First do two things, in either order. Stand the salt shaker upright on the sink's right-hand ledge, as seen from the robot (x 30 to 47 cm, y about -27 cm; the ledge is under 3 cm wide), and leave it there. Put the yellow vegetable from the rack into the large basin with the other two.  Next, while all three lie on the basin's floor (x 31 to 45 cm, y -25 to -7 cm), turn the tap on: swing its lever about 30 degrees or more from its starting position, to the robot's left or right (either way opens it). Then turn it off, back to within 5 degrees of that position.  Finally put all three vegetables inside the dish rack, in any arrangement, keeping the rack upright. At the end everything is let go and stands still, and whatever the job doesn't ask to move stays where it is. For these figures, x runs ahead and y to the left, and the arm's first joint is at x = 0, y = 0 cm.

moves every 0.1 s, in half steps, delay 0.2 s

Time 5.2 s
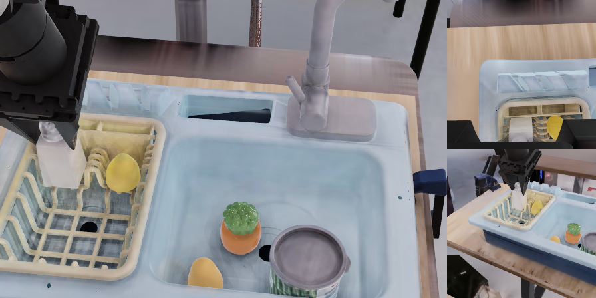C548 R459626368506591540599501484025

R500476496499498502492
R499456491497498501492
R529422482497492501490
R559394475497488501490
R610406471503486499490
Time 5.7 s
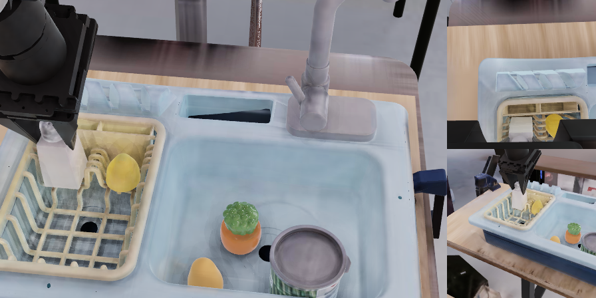C548 R459624367506592539599500484025

R648430464505484498490
R666456450503484499490
R665462445504482500490
R657460444505482498490
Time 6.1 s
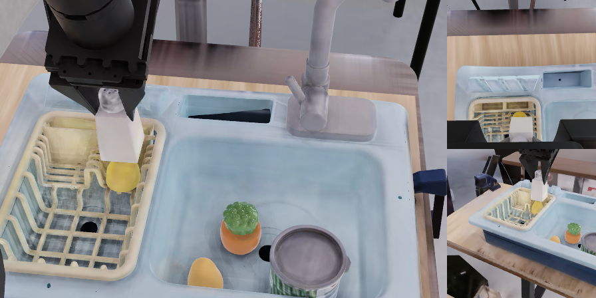C548 R482615365506592540599501485025

R650460449505480498490
R651462454505480498490
R652476457502482501490
R641498456498484504490
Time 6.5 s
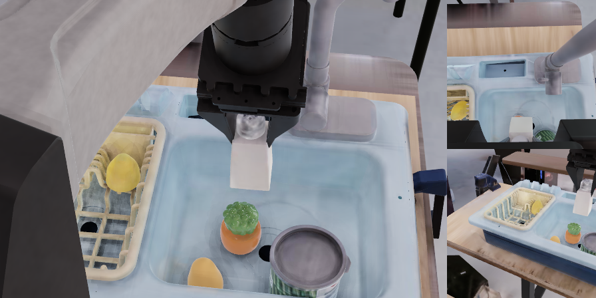C548 R508612356506591541599500485025

R629510460497488503490
R583524475499490502490
R549532493502494501490
R505530498501494503490
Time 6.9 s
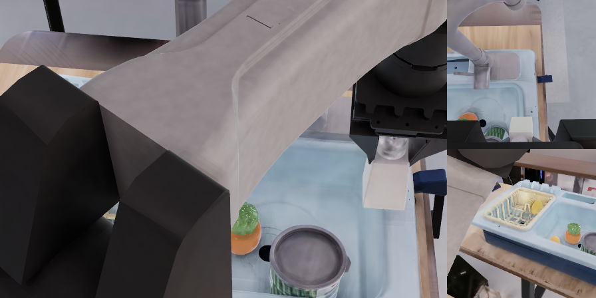C548 R537613349507591541599499484025

R488530503500494504490
R488520502500494504490
R493502506504494502490
R492500508
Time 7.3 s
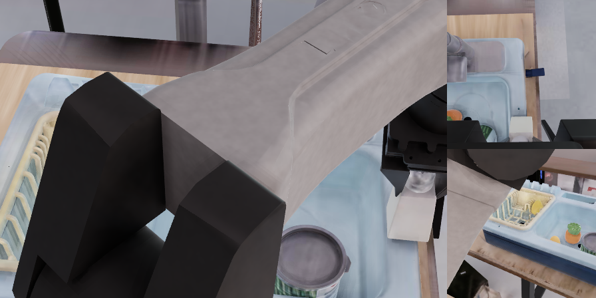C548 R538618347505592539599501484025

R491500507
R491500505
R491500505
R491500507
R493500506
R493500506
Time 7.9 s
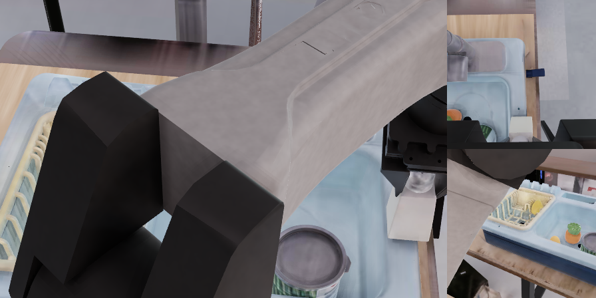C548 R538618347505592540599500486025

R494500504
R494500504
R495500502
R495500502
